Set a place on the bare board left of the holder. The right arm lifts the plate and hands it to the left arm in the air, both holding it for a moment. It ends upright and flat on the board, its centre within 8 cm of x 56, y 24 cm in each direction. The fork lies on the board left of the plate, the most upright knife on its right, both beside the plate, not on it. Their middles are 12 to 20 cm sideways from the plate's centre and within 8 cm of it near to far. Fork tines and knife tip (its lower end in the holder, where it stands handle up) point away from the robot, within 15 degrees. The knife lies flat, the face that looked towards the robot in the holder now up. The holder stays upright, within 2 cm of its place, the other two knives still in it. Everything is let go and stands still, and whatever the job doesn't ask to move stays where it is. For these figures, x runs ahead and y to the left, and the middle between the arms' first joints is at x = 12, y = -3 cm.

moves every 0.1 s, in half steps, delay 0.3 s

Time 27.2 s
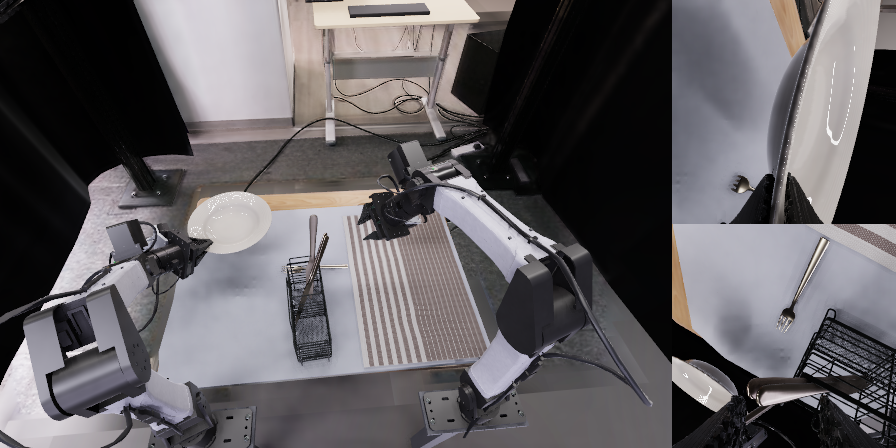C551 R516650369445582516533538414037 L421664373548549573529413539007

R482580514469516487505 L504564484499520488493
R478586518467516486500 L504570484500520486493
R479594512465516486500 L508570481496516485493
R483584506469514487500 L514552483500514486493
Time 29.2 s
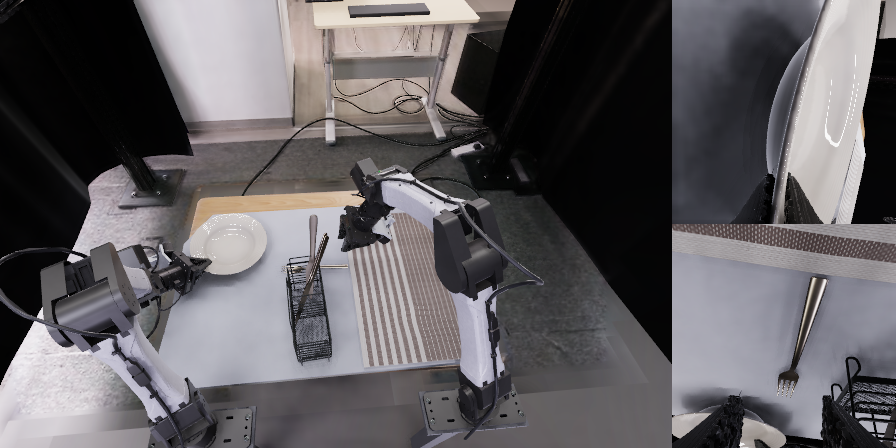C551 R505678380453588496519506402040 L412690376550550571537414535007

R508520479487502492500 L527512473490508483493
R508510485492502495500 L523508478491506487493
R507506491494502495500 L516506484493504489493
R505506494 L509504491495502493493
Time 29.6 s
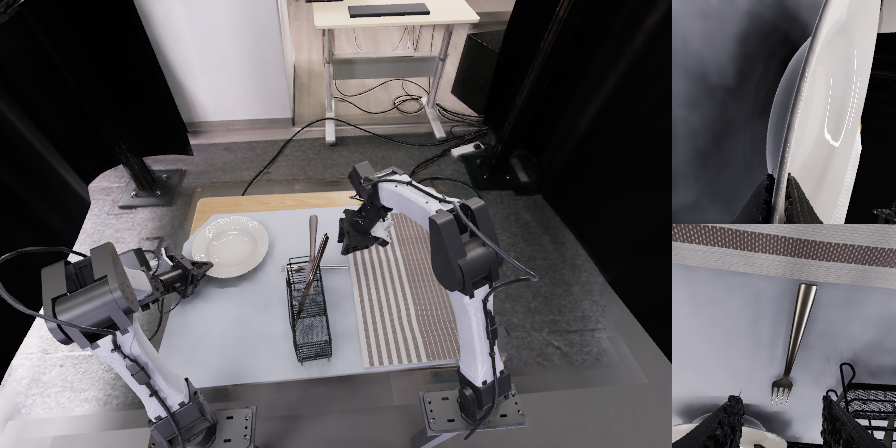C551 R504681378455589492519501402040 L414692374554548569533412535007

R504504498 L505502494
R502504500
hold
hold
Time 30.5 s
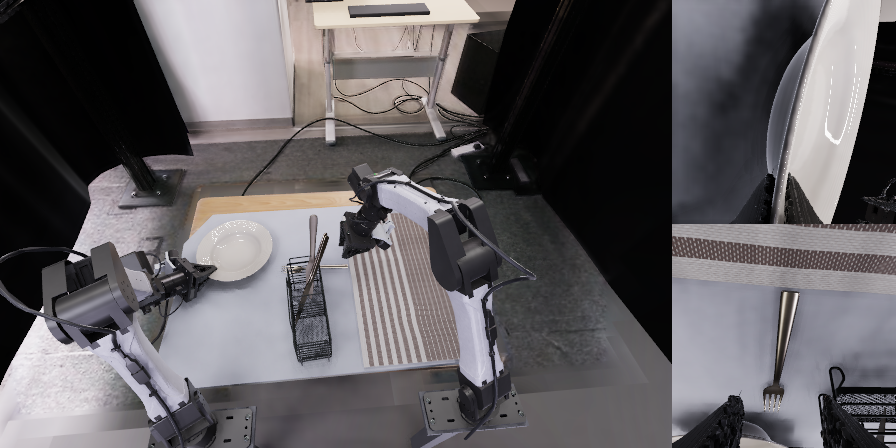C551 R505682376457590490518497402040 L416692372558547567529412536007

R470564495 L492500501495496506511
R466576496 L488502503495494508508
R464576502506502503500 L488500503495494509500
R469556511508504505500 L482498498495494509500
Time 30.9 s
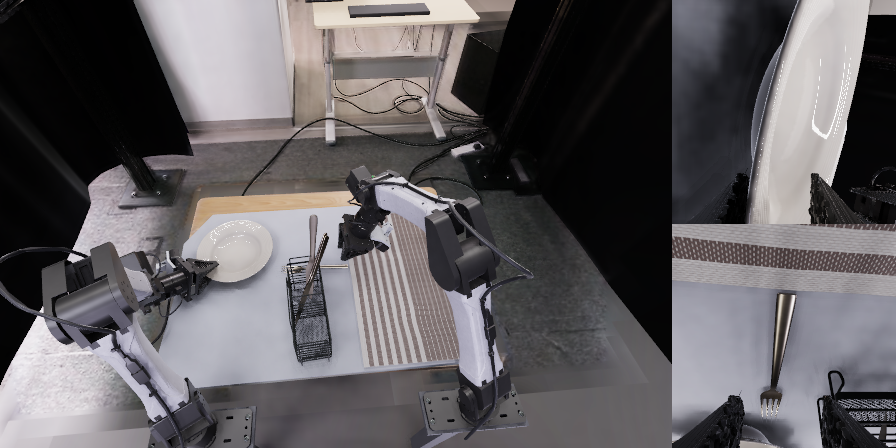C551 R504684375458590488519496402040 L418691371561543566527410534034

R474536515509504505500 L477494493495494509500
R484516518509504507500 L466484480495494509500
R490508515508502505500 L457472471495494511500
R495506509506500505493 L450464462495496511500
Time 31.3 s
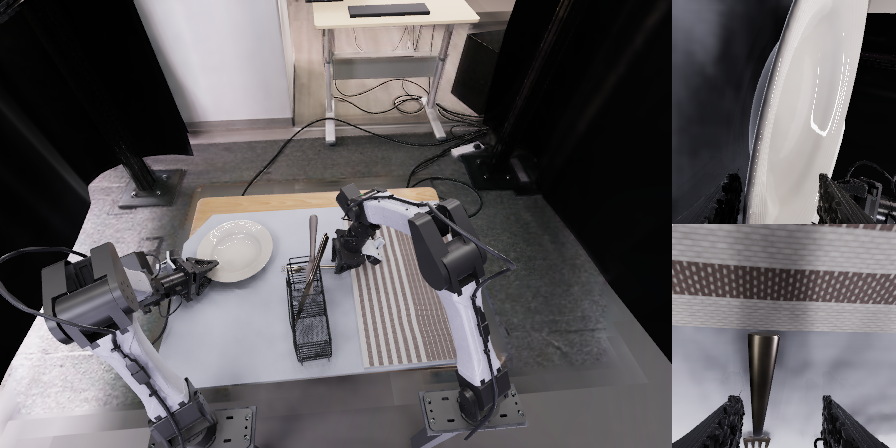C551 R500696373459590486519494402040 L418690371562543566526410534039

R495504508506500503493 L451462456495496511500
R495504506506500503484 L468464458495496509500
R495504506504500502488 L490466461493492509500
R498502504504500502469 L517464470493488509500
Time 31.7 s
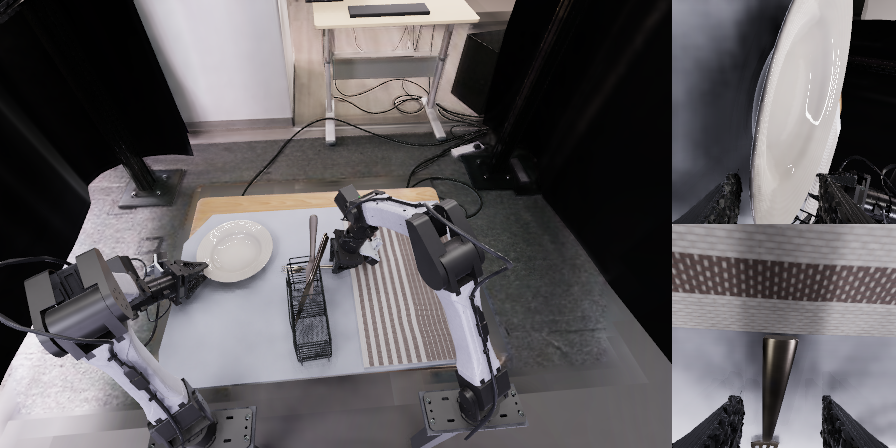C551 R499697374458590488518496402039 L413687367560542568525410534039

R498500504504500502473 L533468476493482507500
R498500502502500502489 L538474480489476505500
R500500498500500500491 L531476493491472507500
R510472503500500500491 L526476503493470509505
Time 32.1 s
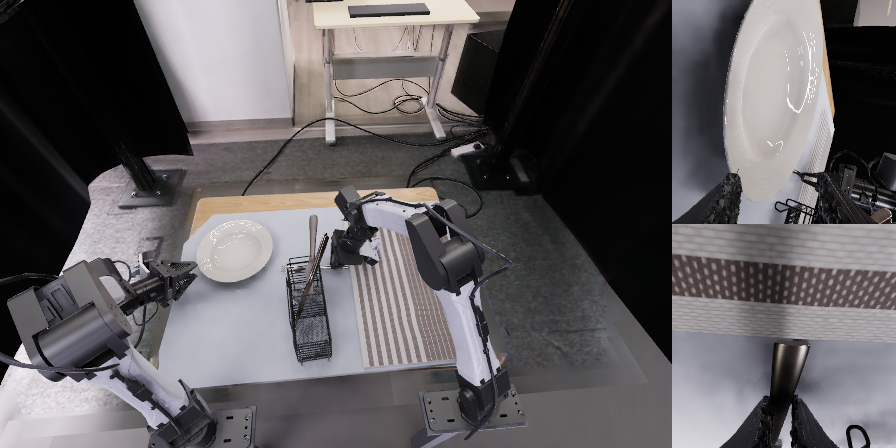C551 R498697375457590490518497402010 L410678362557541571526409531039

R517444510500500500491 L521474506495466511505
R515444512 L503486510493470511500
R526422521512502501491 L499488512493468509500
R541404533522504502491 L499490512493468509500
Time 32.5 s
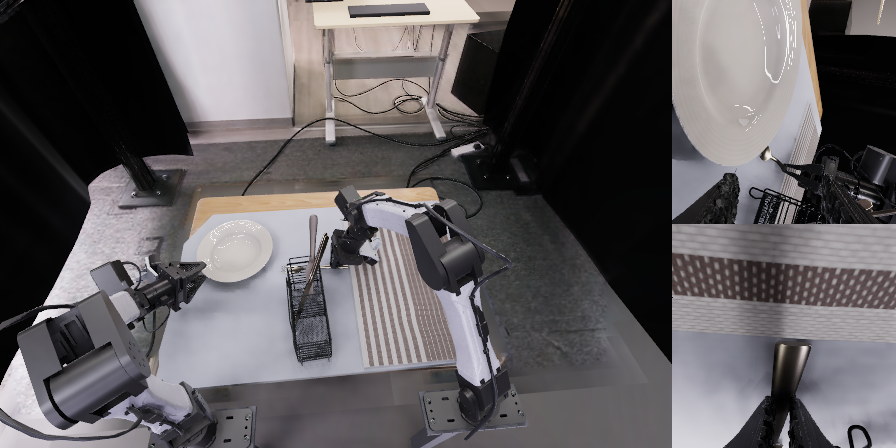C551 R498697375457590490518497402009 L420671358553540575523408533042

R553384544532506504491 L511486507495468509500
R561376547538506504491 L515476510497468510500
R563384545540504502491 L513472511499466510500
R563396545542504501491 L513474513499464510500
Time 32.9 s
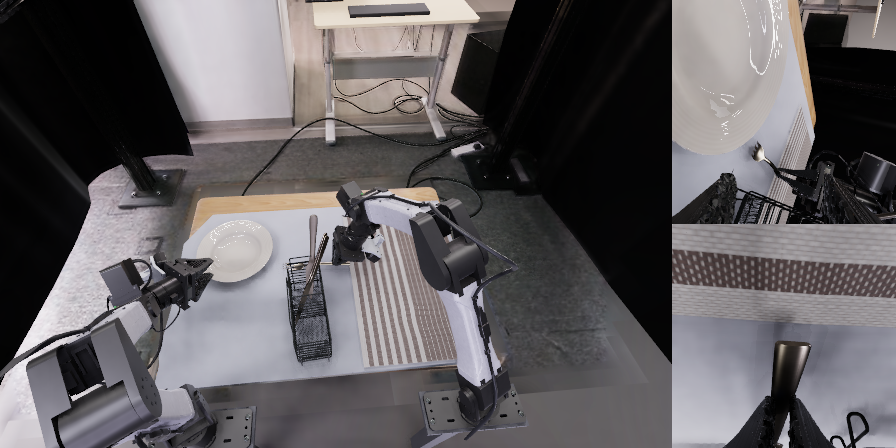C551 R501692376457590493516500401009 L425667357549540577521408534044

R561400547544504501491 L515472512499462508500
R559396551548504501491 L517468514499460506500
R554392554550504502491 L514466516499460506500
R553378552558504502491 L526458515502456504505
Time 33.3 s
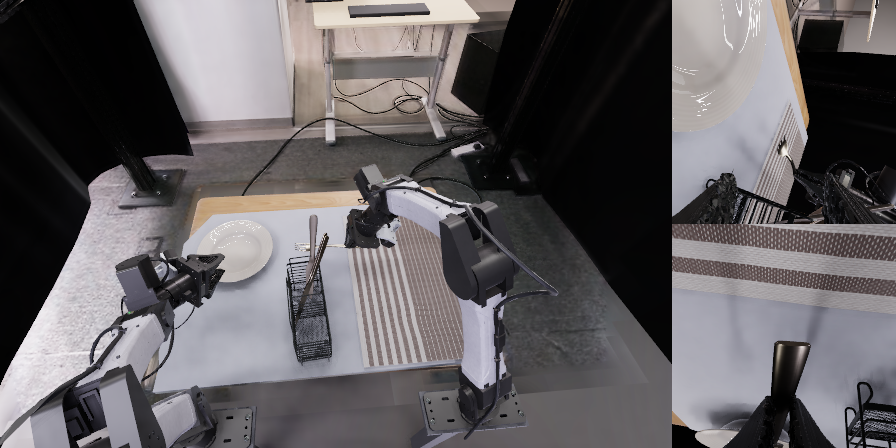C551 R510680381458590508511514402009 L434661357546539580521408533044

R553368550564506501491 L539452514500454502505
R546360539568506502491 L551436516502452502500
R536352534572508502491 L548422523506446501500
R522352521574510502491 L545404531510442501500
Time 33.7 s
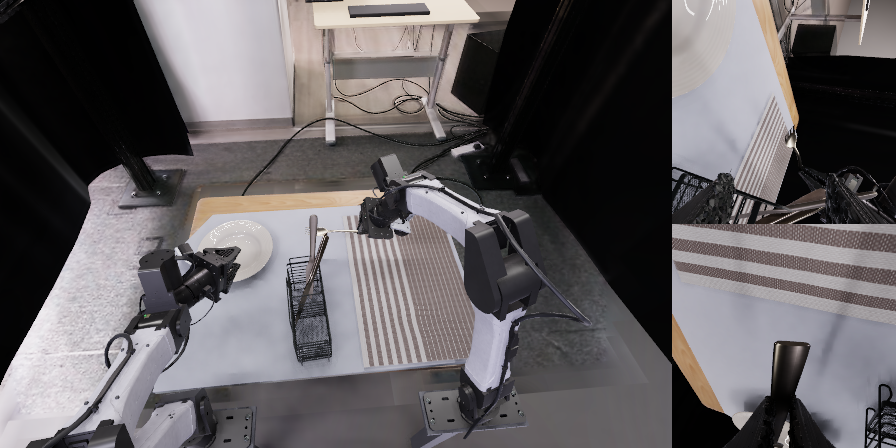C551 R517670385458587525507531405009 L446654356543538582520407532047

R509354509576510500491 L541398531514438500500
R493354493576512500491 L541402533512438497500
R476350479578512503491 L541408533512438497500
R471346473578514505491 L541406531514438498500
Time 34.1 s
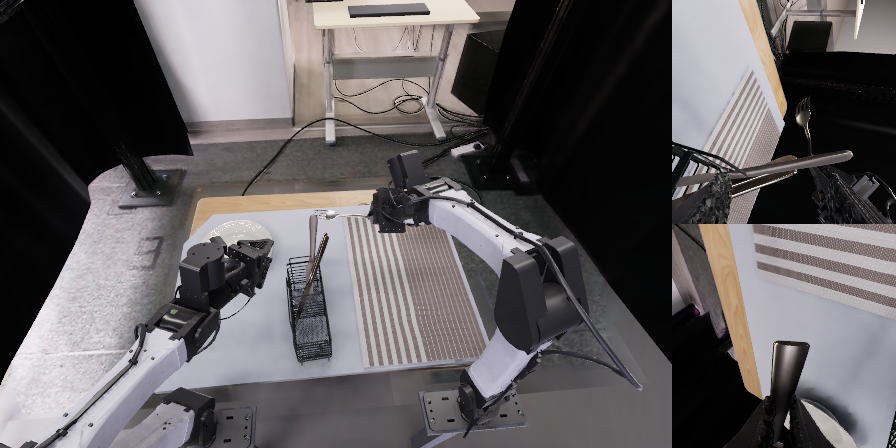C551 R523656386461578549503554416009 L465644355541537583519407531048

R473344471578518507491 L543402529516438498500
R477340469579520511491 L545400525517440496505
R482340466579524513491 L546400523517442496505
R491352473569524514491 L528416519514446498500
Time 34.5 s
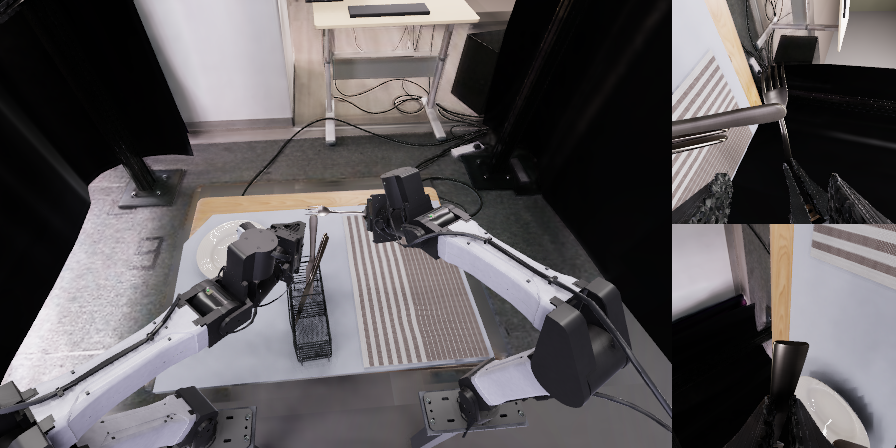C551 R517644378462562569506576435009 L483632357534534588515406530048

R500362482561522513491 L510434515514450500500
R514386500547520511491 L481460512510456501500
R521408506535516510491 L465476508510462503500
R521422508527512509491 L459484507508466503500
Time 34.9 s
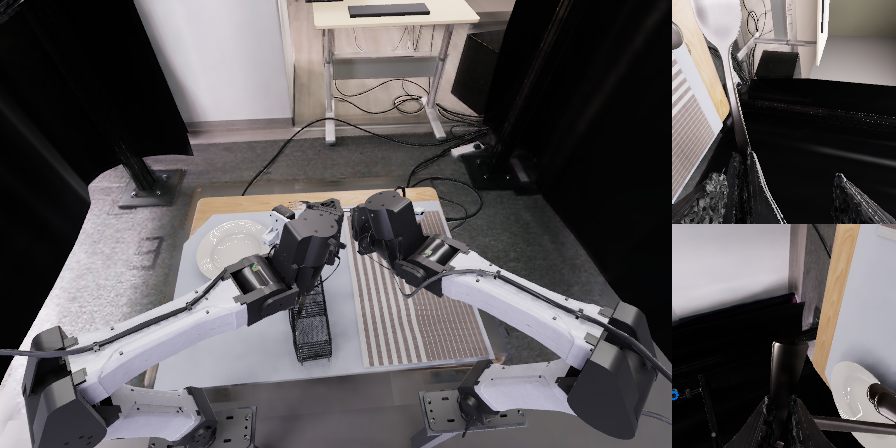C551 R510632370464541584503591458009 L500618359525528593509404527053

R518430504523508509491 L463484506508470503500
R514434502521506508491 L467484506508472501500
R512438501519504510491 L469482505508474501500
R510444499515502510491 L469482505508476501500
